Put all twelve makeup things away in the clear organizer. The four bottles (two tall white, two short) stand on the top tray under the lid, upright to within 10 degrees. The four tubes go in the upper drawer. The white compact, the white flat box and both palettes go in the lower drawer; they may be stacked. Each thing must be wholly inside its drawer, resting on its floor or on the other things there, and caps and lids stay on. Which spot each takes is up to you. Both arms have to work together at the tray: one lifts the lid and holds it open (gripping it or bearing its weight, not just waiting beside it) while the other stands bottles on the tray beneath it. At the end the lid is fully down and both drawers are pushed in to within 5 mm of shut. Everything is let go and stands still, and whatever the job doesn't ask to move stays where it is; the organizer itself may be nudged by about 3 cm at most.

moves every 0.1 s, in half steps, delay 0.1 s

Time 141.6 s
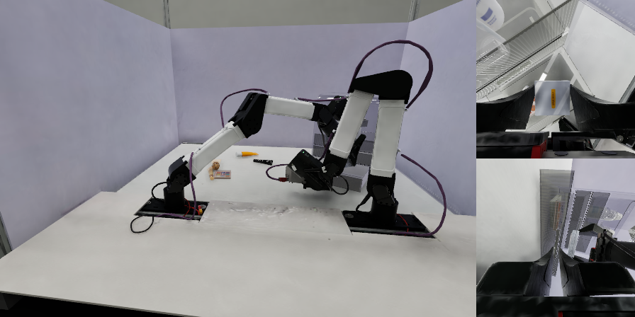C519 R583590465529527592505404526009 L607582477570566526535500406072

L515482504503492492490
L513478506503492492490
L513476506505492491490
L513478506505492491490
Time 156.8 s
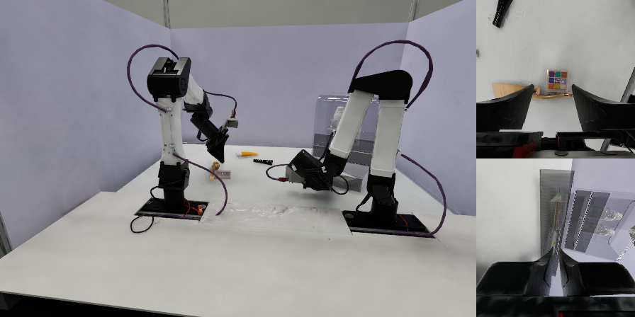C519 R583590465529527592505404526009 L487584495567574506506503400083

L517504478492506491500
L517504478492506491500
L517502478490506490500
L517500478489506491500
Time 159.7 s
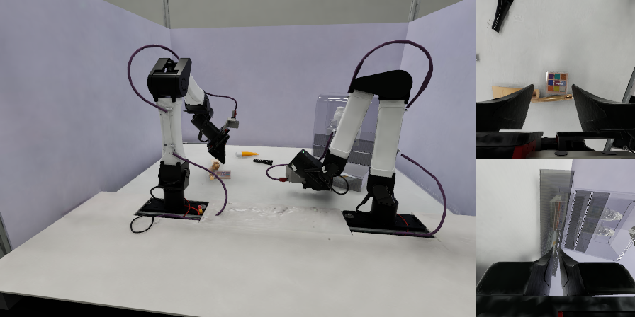C519 R583590465529527592505404526009 L489586493568573503503501400083

L532546479488502493500
L532548485491500493500
L527548491492500494500
L525548494495498493500
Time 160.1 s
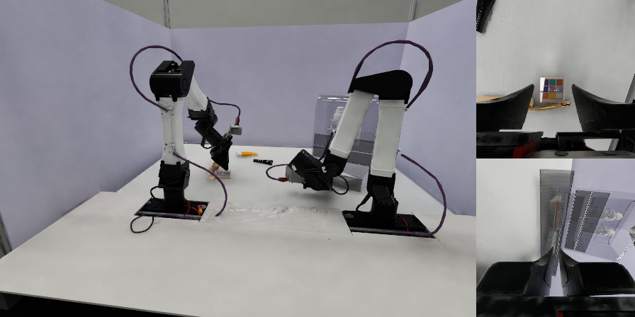C519 R583590465529527592505404526009 L492594491569573500501498400083

L519542495497498495500
L515538494497498495500
L511528496497500495500
L510524497495500496500
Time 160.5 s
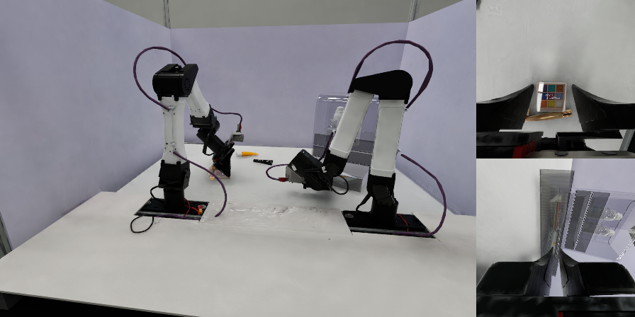C519 R583590465529527592505404526009 L493599491569572501502499400083

L508518493495500496500
L506514489495500496500
L506510487492500497470
L506506487492500497470
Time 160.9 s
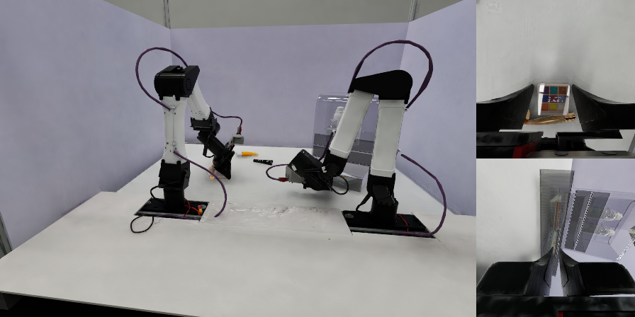C519 R583590465529527592505404526009 L494600492569572501502500400072

L506506487492500497478
L506506487492500497485
L506506487492500497485
L507506485492500497485
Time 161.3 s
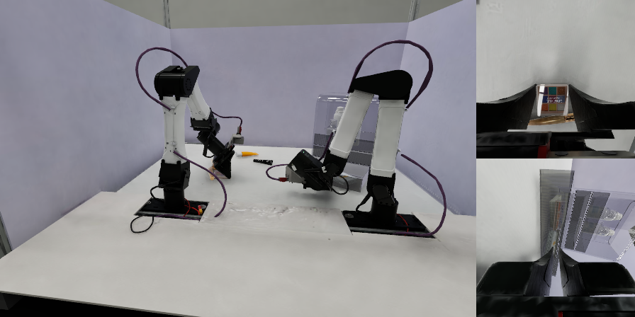C519 R583590465529527592505404526009 L494600492569572502502500400068

L504468488494500498490
L502430491
L535404492497498498490
L567382499501496496490
L592400499504494495490
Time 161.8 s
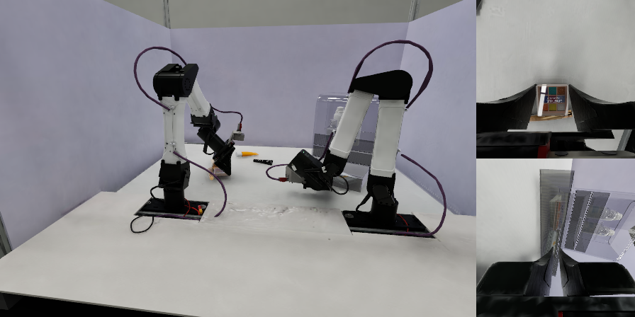C519 R583590465529527592505404526009 L500590492571571500501500400068

L596428494500492497490
L587454500496486499490
L560464512500484500490
L565460524504484498490
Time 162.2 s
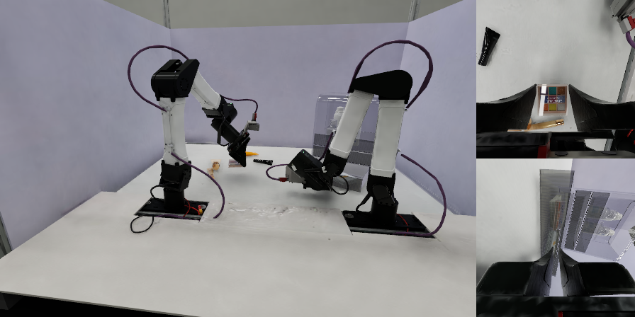C519 R583590465529527592505404526009 L512585487571571498500497400068

L573460527505484497490
L587458525505484497490
L574464523505488497490
L574464523505486497490
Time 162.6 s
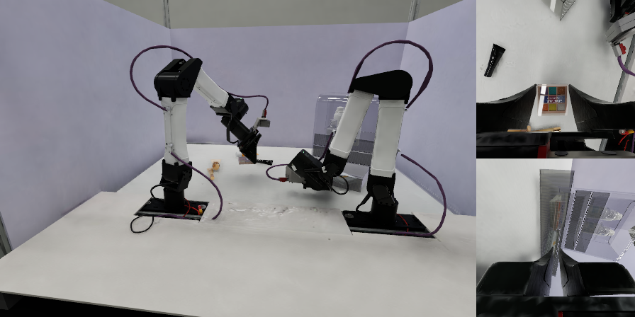C519 R583590465529527592505404526009 L523582487571571499503496400068

L576462527507484495490
L590458528508484496490
L576460527509488495490
L580458525508488493490
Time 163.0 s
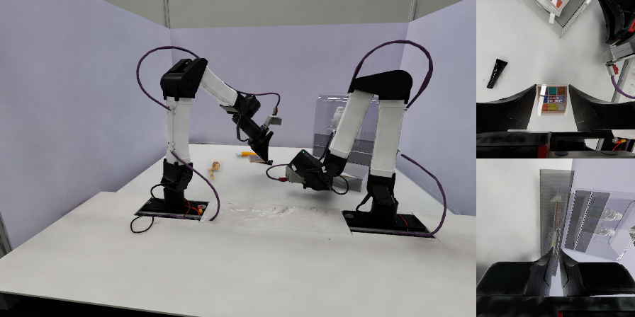C519 R583590465529527592505404526009 L534580487571571501506496400068

L580458525508486493490
L593454528508484493490
L577458525508486493490
L580458518508486493490
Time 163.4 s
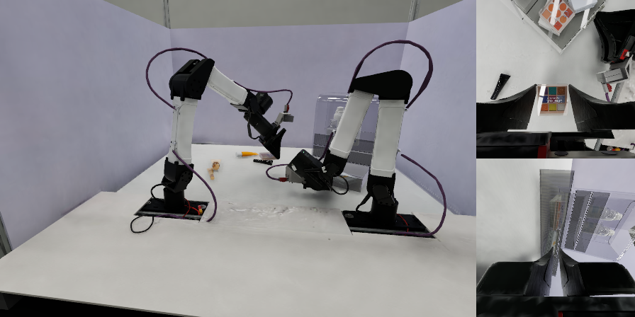C519 R583590465529527592505404526009 L545578488571570503509496400068

L580460518508486493490
L594458520509484492490
L575462518509486492490
L578466511508486493490
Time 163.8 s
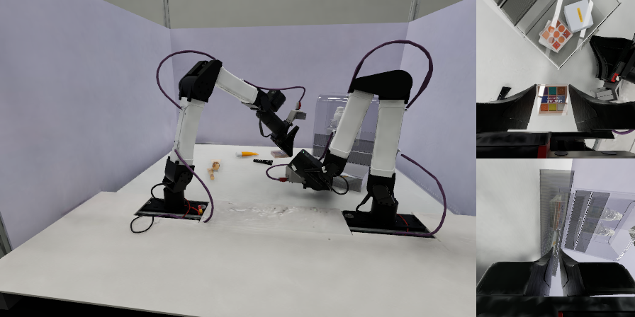C519 R583590465529527592505404526009 L557576486571570506511496401068

L581464510509484492490
L598458511507484491490
L576464514507484491490
L579468504506486492490
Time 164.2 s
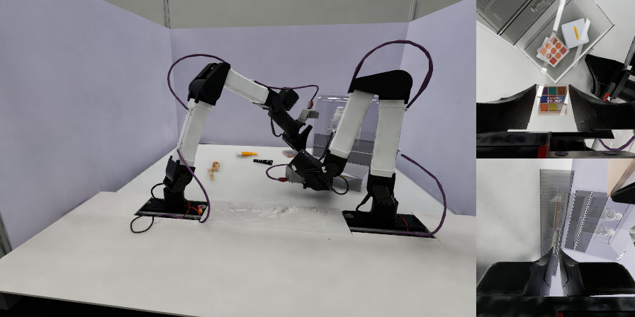C519 R583590465529527592505404526009 L568575485572569508514497401068

L578470501506484492490
L594466500507484491490
L572470506507484491490
L572474496506484492490
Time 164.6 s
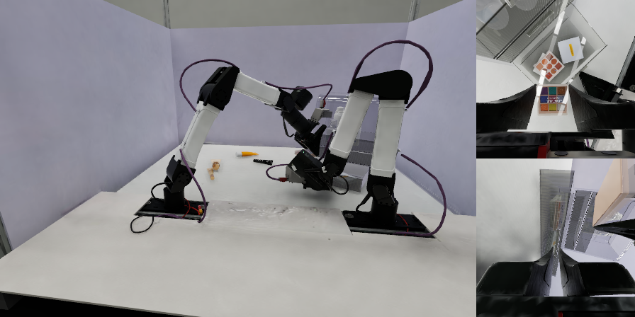C519 R583590465529527592505404526009 L580574482573568511517498402068

L575474496506482492490
L593468495507482491490
L572470503506484492490
L571476495505484494490
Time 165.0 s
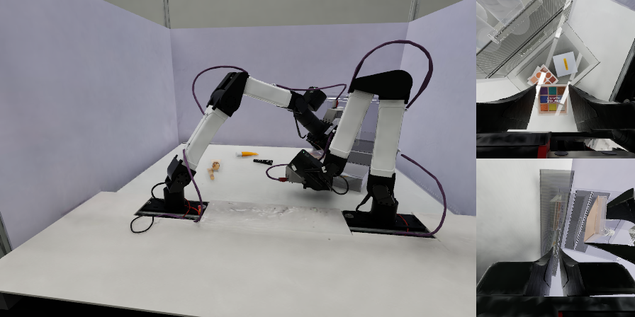C519 R583590465529527592505404526009 L591574480574566515521498402068

L568478495505484494490
L576472494506484492490
L565476498506484492490
L547490499505484497490
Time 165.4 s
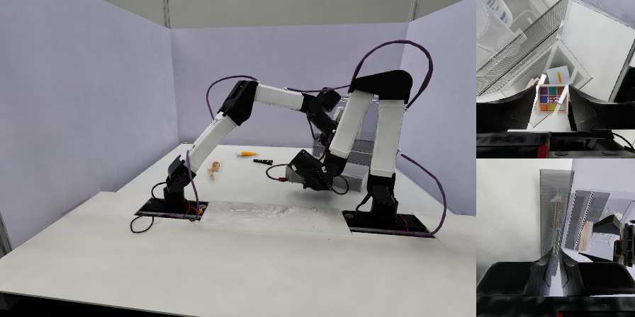C519 R583590465529527592505404526009 L602574477574565518524499403068

L533500500505486497490
L525502507505488497490
L521500512505488494490
L523490513506490492490
